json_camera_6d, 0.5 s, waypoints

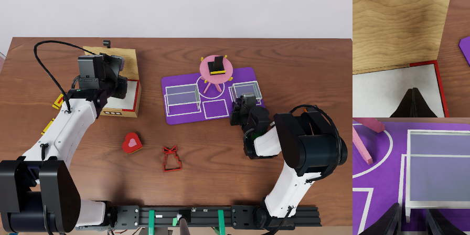R 248 -55 849, -10 -65 75, 99 -12 4, 24. L -197 -128 729, 13 -36 92, 97 22 -5, 0. Camera 793, 1 -35 -94
{"right": {"position": [0.248, -0.055, 0.849], "rotation": [-0.062, -0.747, -0.662, 0.993, -0.116, 0.037], "gripper": 0.024}, "left": {"position": [-0.197, -0.128, 0.729], "rotation": [0.182, -0.907, -0.380, 0.975, 0.217, -0.052], "gripper": 0.000}}

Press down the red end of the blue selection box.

{"right": {"position": [0.253, -0.021, 0.810], "rotation": [-0.062, -0.754, -0.654, 0.991, -0.127, 0.052], "gripper": 0.025}, "left": {"position": [-0.172, -0.092, 0.752], "rotation": [0.269, -0.918, -0.292, 0.945, 0.310, -0.102], "gripper": 0.000}}
